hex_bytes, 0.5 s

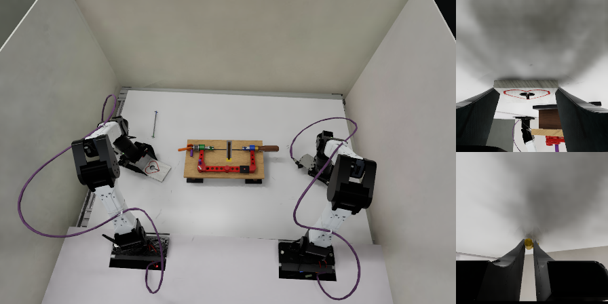R 425 968 362, 23 96 -17, 59 0 81, 11. L -344 972 450, 24 96 -12, 44 0 90, 76. Camera 984, 0 88 47, 100 0 0

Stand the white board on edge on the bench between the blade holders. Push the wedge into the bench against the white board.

ACA7475C788DBB36E4FFF6A6A1E55D64383BB61513
